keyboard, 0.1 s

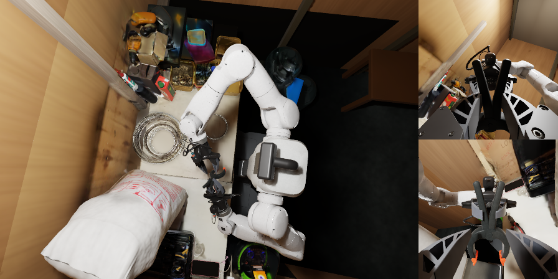R 9 1003 7, 32 48 -82, -84 54 -2, 51. L 9 1004 -40, -32 -48 82, 84 -53 2, 30. Camera 1360, 0 99 15, 100 0 0

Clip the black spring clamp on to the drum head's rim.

R> r1 w1 L> r1 x30
